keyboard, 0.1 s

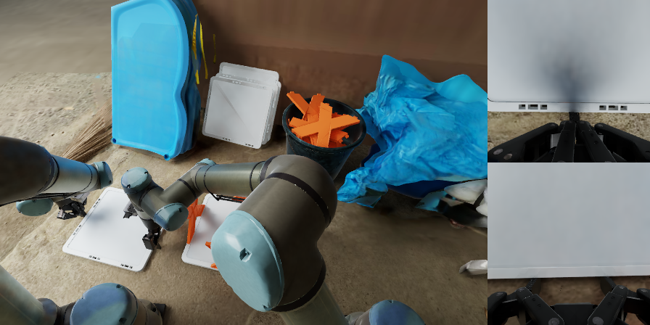R -279 854 429, 1 100 0, 24 0 97, 88. L -586 838 503, 0 100 0, -23 0 -97, 0. Camera 853, 0 74 67, 100 0 0

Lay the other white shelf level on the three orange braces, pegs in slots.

R> r2 L> r2 x1
